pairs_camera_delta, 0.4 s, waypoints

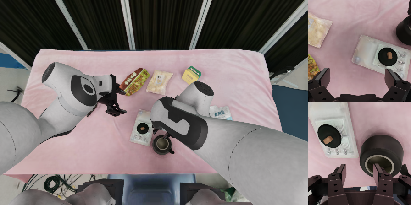R 30 139 748, -38 56 74, 88 47 10, 42. L -136 0 745, 52 27 81, 9 93 -37, 82. Camera 858, 0 -37 -93

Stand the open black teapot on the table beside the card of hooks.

R: position x=+9 y=+6 z=-10 rotation rx=-1.6 ry=+1.3 rz=+0.1 grip=+1 | L: position x=+0 y=+0 z=+0 rotation rx=+0.1 ry=+0.0 rz=+0.0 grip=+1
